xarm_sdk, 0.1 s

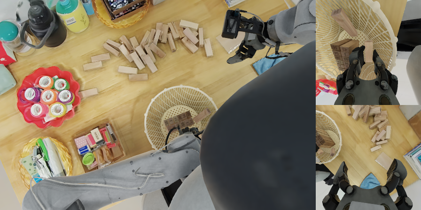R 359 -281 172, 39 41 -82, 72 -69 0, 119. L 174 -42 49, 12 -27 -96, -99 8 -15, 21. Camera 185 83 946, 16 -10 -98, -52 -85 0
right.set_servo_cartesian([359.2, -280.8, 171.7, 179.7, -34.5, 46.5])
right.set_gripper_position(839)
left.set_servo_cartesian([174.3, -42.3, 49.5, -171.2, -14.7, -97.0])
left.set_gripper_position(149)

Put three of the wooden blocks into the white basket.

right.set_servo_cartesian([359.1, -280.6, 171.7, 179.7, -34.5, 46.5])
right.set_gripper_position(849)
left.set_servo_cartesian([176.1, -44.4, 42.7, -171.0, -14.4, -97.3])
left.set_gripper_position(0)
